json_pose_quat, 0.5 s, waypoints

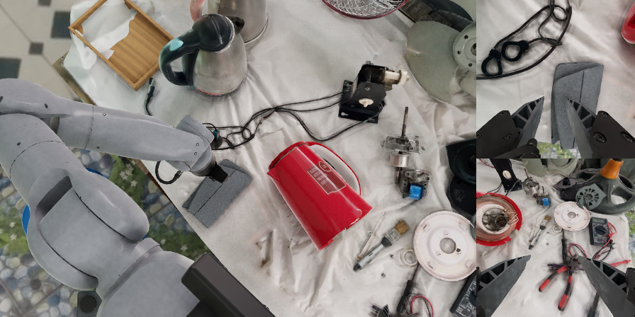R 267 -299 161, 58 14 -80, 25 -97 1, 78. L 223 246 41, 8 -7 -99, 11 -99 8, 33. Camera 89 14 1174, 18 17 -97, 68 -73 0
{"right": {"position": [0.267, -0.299, 0.161], "rotation": [0.034, -0.941, -0.121, -0.313], "gripper": 0.078}, "left": {"position": [0.223, 0.246, 0.041], "rotation": [0.037, 0.997, 0.054, 0.036], "gripper": 0.033}}

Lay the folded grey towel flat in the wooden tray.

{"left": {"position": [0.224, 0.246, 0.030], "rotation": [0.030, 0.997, 0.055, 0.036], "gripper": 0.034}}
